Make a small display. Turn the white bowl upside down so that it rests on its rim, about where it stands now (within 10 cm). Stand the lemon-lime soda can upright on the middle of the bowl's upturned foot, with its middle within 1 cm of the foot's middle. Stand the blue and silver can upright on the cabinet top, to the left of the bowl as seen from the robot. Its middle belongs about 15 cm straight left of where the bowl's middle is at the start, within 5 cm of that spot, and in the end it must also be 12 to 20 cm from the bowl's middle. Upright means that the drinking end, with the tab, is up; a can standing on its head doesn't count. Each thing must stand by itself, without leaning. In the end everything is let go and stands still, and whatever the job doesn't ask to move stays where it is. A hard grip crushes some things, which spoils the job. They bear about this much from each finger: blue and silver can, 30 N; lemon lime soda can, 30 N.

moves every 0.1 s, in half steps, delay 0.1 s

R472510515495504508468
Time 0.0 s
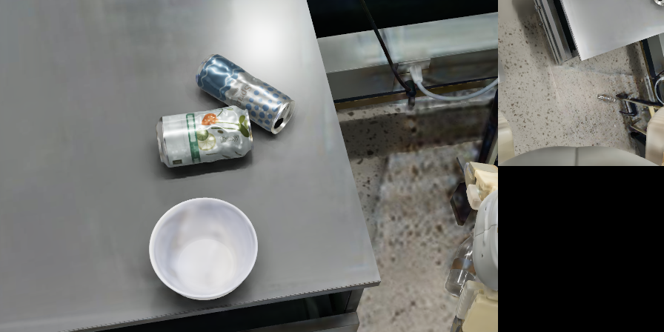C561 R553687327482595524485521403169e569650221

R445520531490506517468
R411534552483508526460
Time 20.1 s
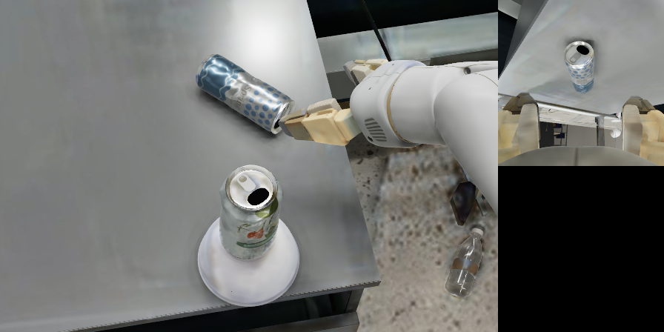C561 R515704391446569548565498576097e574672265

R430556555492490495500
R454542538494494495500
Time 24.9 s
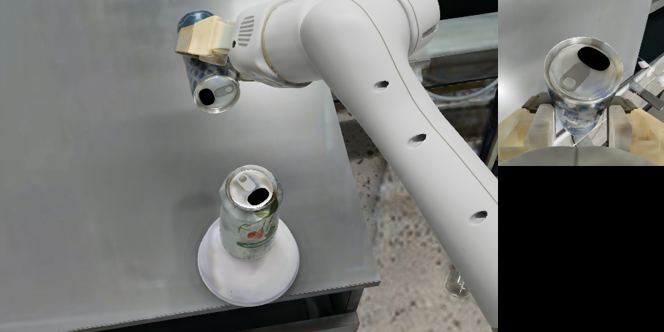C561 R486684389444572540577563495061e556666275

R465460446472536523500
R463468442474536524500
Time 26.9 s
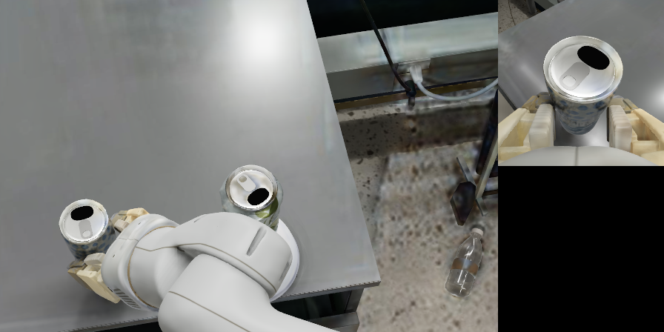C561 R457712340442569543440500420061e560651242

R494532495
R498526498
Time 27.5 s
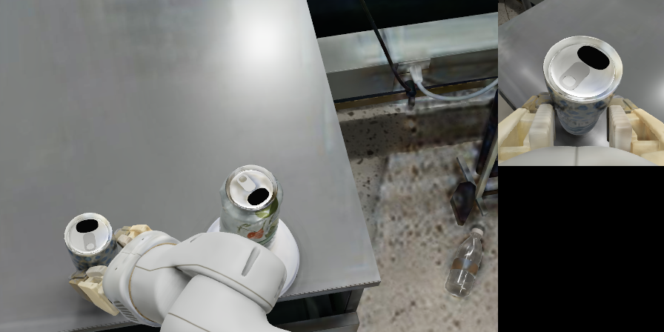C561 R457718340442569544440500420061e560651243

R498506500498500500534
R498506500500500500522
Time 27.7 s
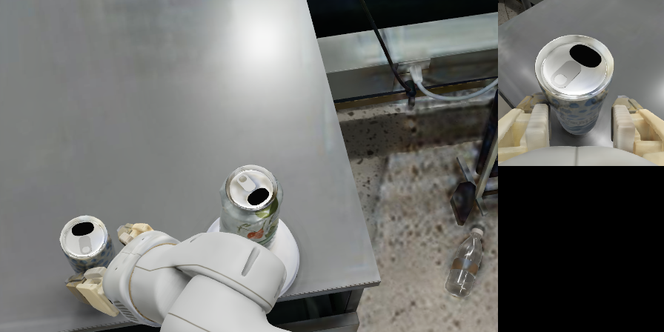C561 R457718340442569543440500420090e560651243

R498504500
hold
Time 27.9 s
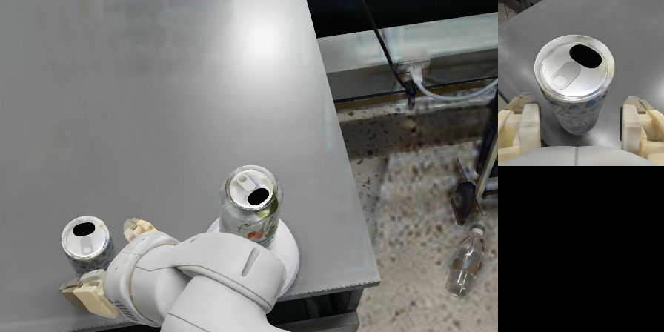C561 R457718340442569543440500420093e560651243

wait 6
R517482488
R533462475
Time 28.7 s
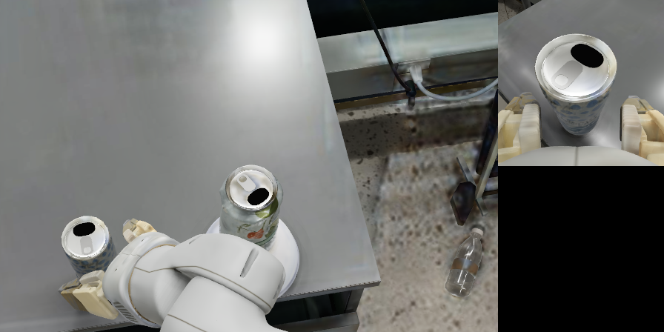C561 R457718339442569542440499420093e560651241

R556434463
R567416454
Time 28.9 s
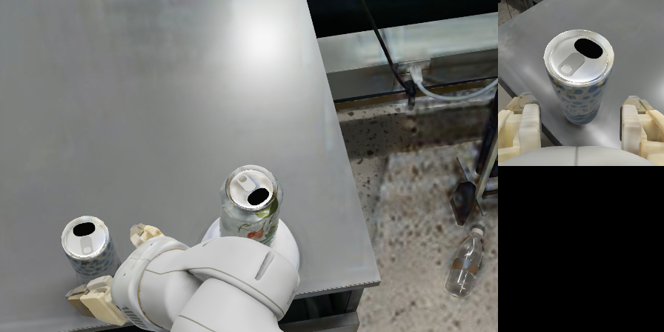C561 R462713335442570542441499419093e562650235

R566416458
R560426464
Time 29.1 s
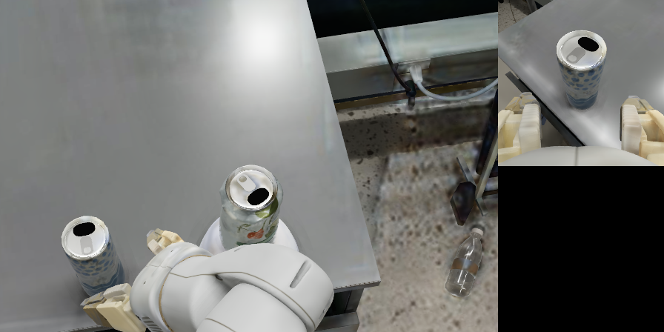C561 R468705330442569542441499420093e564649226

R543448474
R530462485
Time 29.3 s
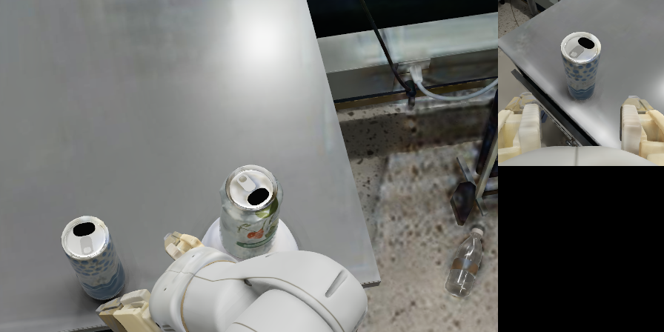C561 R472700327442569543440499420093e565648220

R515480493
R508490499
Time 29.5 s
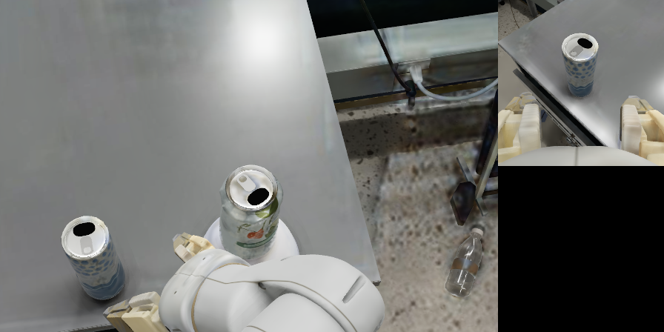C561 R474698326442569543440499420093e565648218

R504494498
R504494498
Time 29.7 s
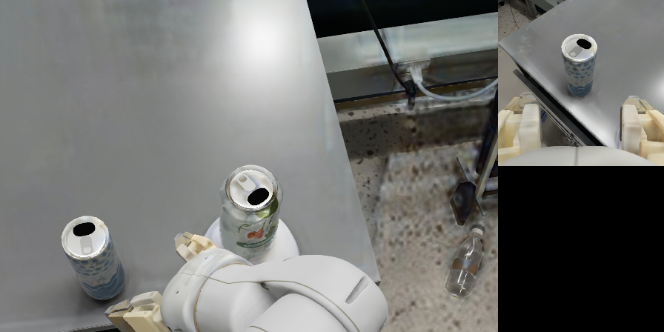C561 R474698326442569543440500420093e565648218

R504496498
R504496500
R502496500
hold
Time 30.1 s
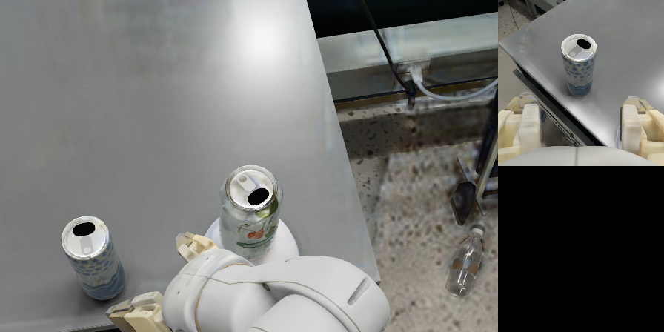C561 R474698326442569543440500420093e565648217

hold
hold
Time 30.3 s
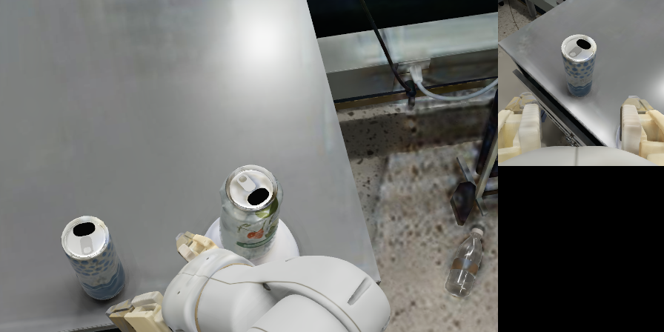C561 R474698326442569543440500420093e565648217

hold
hold
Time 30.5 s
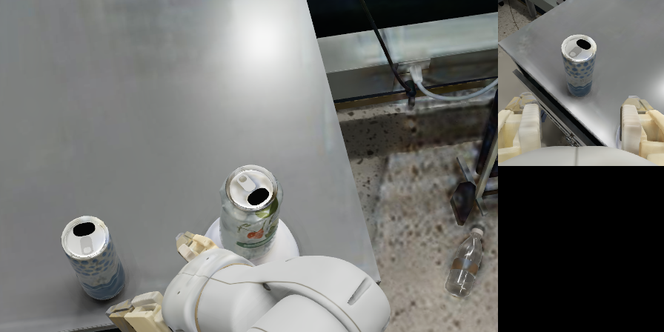C561 R474698326442569543440500420093e565648217

hold
hold
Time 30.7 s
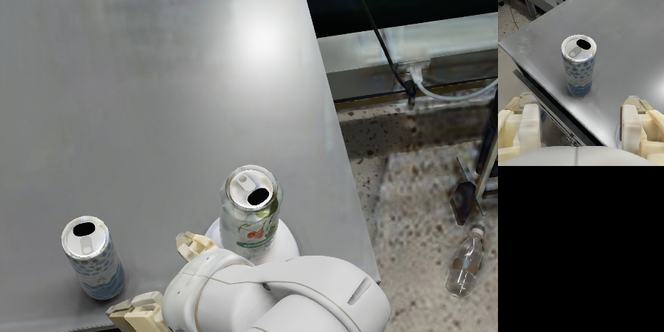C561 R474698326442569543440500420093e565648217

hold
hold
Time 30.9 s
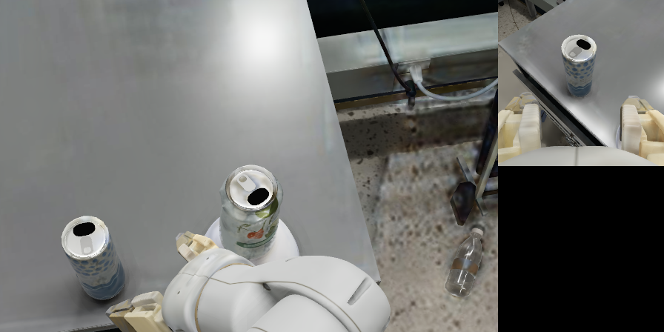C561 R474697326442569543440500420093e565648217

hold
hold
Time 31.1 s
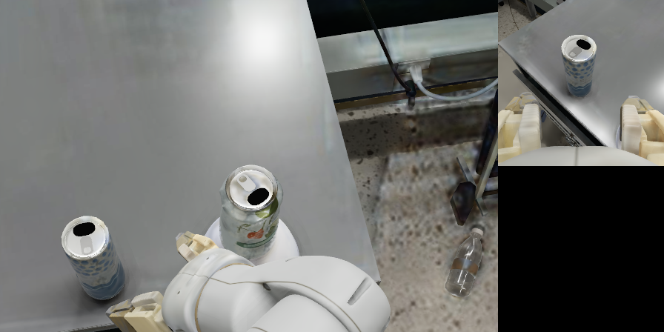C561 R474697326442569543440500420093e565648217

hold
hold
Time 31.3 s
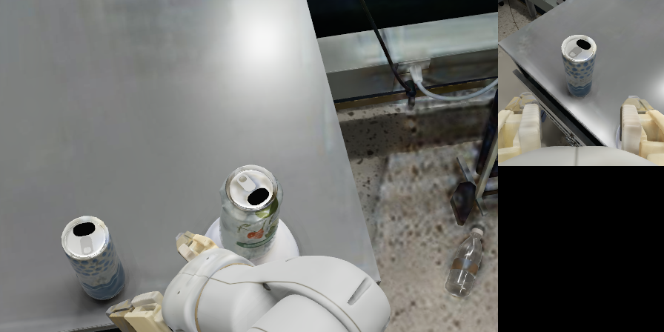C561 R474697326442569543440500420093e565648217

done
